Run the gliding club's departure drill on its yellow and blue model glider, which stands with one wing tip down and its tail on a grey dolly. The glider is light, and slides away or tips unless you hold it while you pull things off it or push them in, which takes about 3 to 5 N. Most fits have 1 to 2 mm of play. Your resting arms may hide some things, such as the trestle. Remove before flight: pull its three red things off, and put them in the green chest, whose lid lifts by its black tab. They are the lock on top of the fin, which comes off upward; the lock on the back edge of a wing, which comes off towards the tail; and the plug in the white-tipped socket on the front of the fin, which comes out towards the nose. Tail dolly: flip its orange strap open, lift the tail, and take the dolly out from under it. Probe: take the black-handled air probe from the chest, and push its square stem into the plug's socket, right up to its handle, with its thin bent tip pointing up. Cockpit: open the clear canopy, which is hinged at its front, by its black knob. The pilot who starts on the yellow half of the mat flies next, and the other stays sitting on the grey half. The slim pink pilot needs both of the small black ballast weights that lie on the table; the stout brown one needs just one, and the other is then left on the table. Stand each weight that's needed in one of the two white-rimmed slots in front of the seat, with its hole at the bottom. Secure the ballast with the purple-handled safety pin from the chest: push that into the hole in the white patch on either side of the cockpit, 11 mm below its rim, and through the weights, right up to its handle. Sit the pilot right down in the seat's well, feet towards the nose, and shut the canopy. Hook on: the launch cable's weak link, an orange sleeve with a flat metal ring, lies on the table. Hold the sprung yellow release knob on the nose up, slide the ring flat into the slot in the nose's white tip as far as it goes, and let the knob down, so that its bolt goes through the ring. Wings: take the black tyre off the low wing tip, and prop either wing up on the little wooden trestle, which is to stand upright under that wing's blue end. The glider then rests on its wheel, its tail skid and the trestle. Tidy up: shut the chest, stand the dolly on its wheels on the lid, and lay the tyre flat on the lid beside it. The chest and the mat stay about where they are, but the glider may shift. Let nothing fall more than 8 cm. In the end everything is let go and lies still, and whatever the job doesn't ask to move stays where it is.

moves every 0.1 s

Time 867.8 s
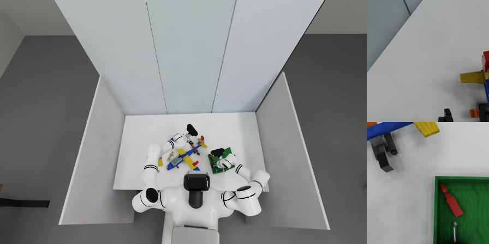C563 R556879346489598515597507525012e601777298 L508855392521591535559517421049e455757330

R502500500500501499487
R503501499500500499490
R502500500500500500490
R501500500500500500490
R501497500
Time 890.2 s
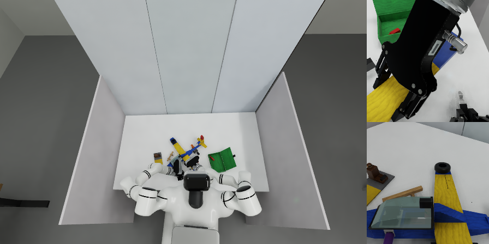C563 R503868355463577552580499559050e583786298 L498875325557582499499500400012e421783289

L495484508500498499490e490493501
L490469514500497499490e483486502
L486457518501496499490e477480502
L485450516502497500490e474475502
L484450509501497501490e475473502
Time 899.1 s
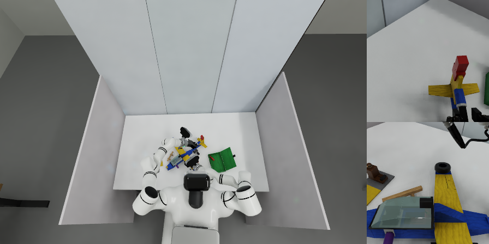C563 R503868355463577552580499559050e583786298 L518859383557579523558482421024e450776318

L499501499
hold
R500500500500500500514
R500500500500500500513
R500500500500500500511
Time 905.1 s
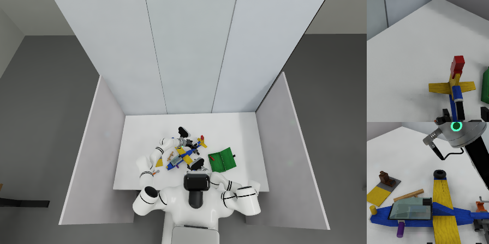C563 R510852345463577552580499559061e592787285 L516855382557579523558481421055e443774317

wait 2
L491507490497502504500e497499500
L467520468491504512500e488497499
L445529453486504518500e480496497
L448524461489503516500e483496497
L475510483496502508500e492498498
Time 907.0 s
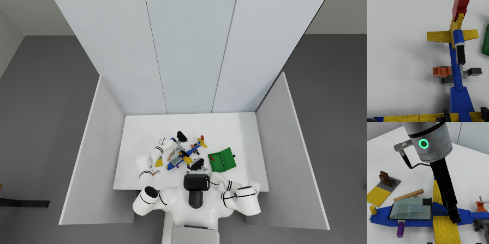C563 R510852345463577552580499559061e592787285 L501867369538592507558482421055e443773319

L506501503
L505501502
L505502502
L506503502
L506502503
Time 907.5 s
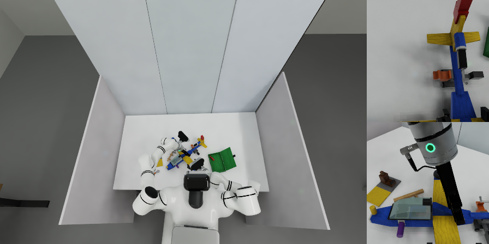C563 R510852345463577552580499559061e592787285 L503868370538592507558482421055e446773320

L504501502
L503501501
L503503501
L504503501
L504502500
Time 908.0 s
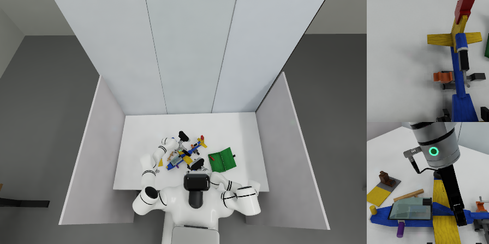C563 R510852345463577552580499559061e592787285 L504869370538592507558482421055e449773320

L503502500
L502503501
L502502501
L503502501
L503502501
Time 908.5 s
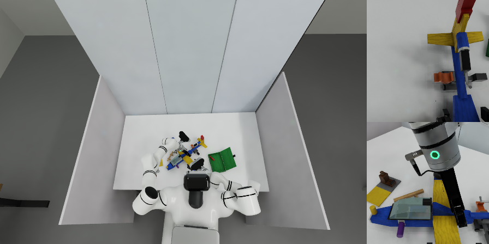C563 R510852345463577552580499559061e592787285 L504871370538592507558482421055e450773320

L503503500
L503503500
L503501500e505496504
L503500501e504496504
L500501502
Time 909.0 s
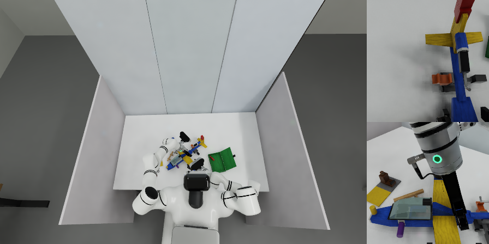C563 R510852345463577552580499559061e592787285 L505872370538592507558482421055e452772321

L500501501499500500460
L501500500499500500460
L502499500500499500460
L501500501500499500462
L501500501500500500462
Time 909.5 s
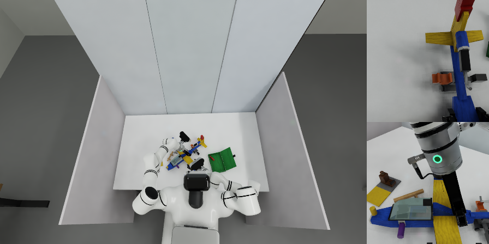C563 R510852345463577552580499559061e592787285 L505872370538592506558481421039e453772321

L500499501500500500462
hold
hold
hold
hold
R502502500e502499500
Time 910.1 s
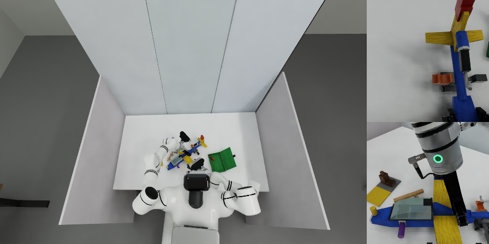C563 R510852345463577552580499559061e593786285 L505872370538592506558481421039e453772321

R506506502499498500500e506497502
R513512505497496499500e512494504
R520515511497495499500e516491506
R524512518498496500500e519488508
R528505527500497501500e522485509
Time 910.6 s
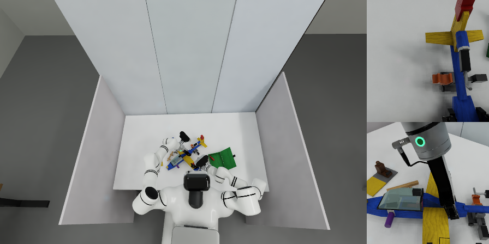C563 R518857350459579546576501565061e599783287 L505872370538592506558481421039e453772321

R531497536502498503500e523483509
R534487544504501505500e523481509
R536478551507503506500e522481508
R534471553509504505500e519482507
R532469549509505505500e515484506
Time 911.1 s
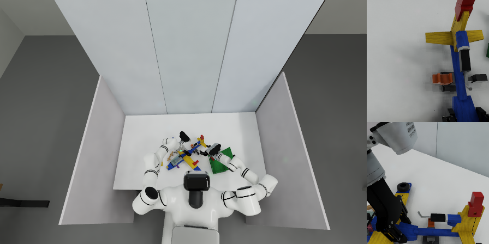C563 R534848374454569555577501563061e609774291 L505872370538592506558481421039e453772321

R525472538508503504500e512487505
R517482524505502502500e507491503
R507493510e503496502
R501498502
hold
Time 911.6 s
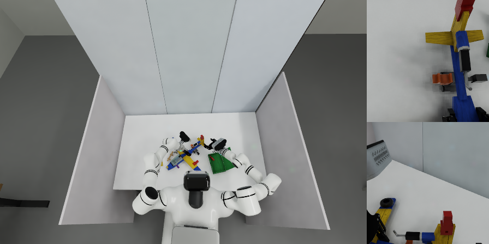C563 R540842382454565561579499561061e612771292 L505872370538592506558481421039e453772321

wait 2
R498501503
R496501505
R493502507500500500493
R490503508500500500493
R490504509500500500491
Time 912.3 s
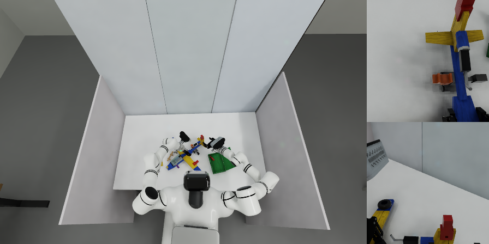C563 R538843385454565561579498561055e609772295 L505872370538592506558481421039e453772321

R490503510501499501494
R491502510501499501491
R491502509500500500494
R492501505
R493501505500499500494
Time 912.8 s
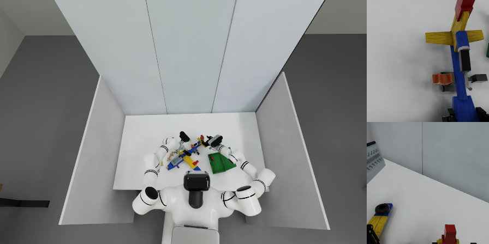C563 R535844390454564561579498562045e606773299 L505872370538592506558481421038e453772321

R494503506500499500494
R494502506
R493501505500500500494
R493501505500500500495
R494501505
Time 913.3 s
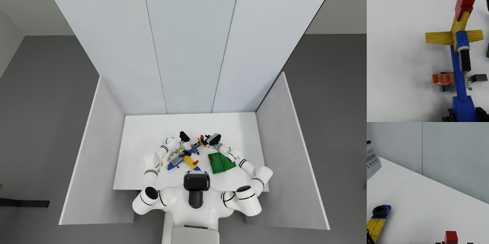C563 R533845393454564561579498562037e604773302 L505872370538592506558481421038e453772321

R495502504
R495501502
R495501501
R496501502
R495502502
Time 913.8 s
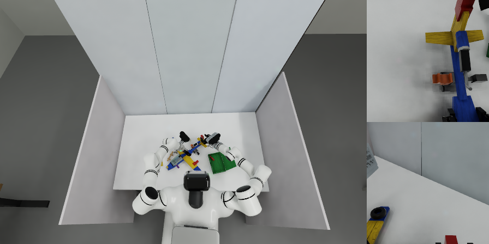C563 R532845395454564561579498562037e602773304 L505872370538592506558481421038e453772321

R495502502
R495502501
R496501501
R496501501
R496501502500499501495
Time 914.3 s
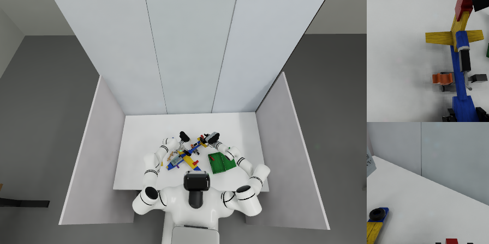C563 R531846395454564561579498562036e601773305 L505872370538592506558481421038e453772321

R496502501500499501495
R498501503
R498502502
R497502501
R496502501
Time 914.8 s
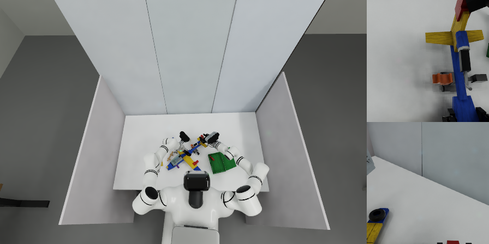C563 R530847397453564561579498562033e600772307 L505872370538592506558481421038e453772321

R496502501
R496502501
R497501499500500500468
R498500499500500500468
R498501499500500500480
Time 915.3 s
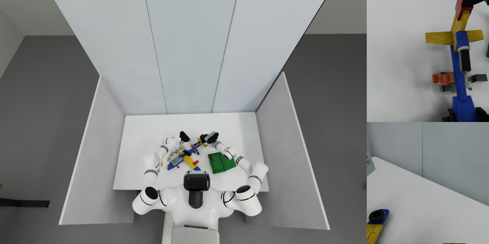C563 R529847397453564561578498562016e599772307 L505872370538592506558481421038e453772321

R499502499500500500485
R499501499500500500485
R500500499500500500485
hold
hold
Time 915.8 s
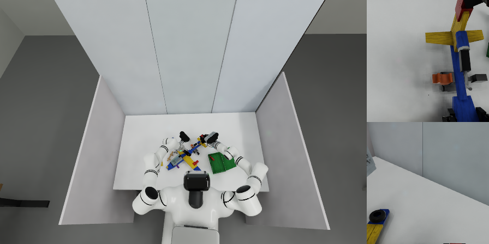C563 R529847397453564561578498562015e599773307 L505872370538592506558481421038e453772321

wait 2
R500499500
R500497501
R499495501
R499492502
R498489502
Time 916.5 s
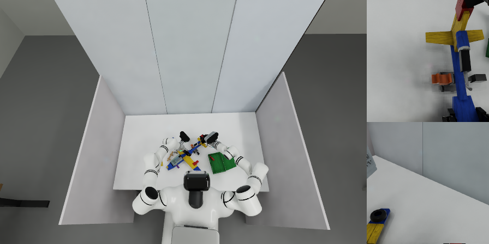C563 R529846396454565560578498562015e600773307 L505872370538592506558481421039e453772321

R498487503
R497485504
R498484504
R499489504
R500493503
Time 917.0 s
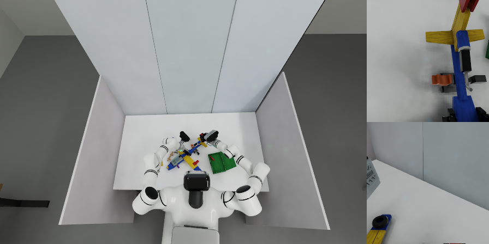C563 R528841397453564561578499562015e601772307 L505871370539592506558481421038e453772321

R500493502
R500491502
R500489502
R501487502
R501486502
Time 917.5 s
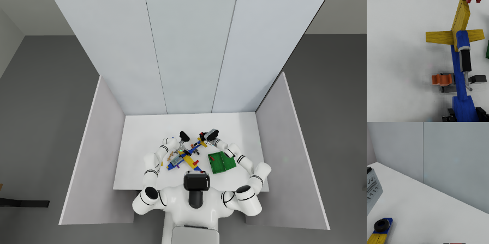C563 R528837397453564561578499562016e602770307 L505871371539592506558481421038e453772321

R501486502
R501486502
R501486502
R500490502
R500493502
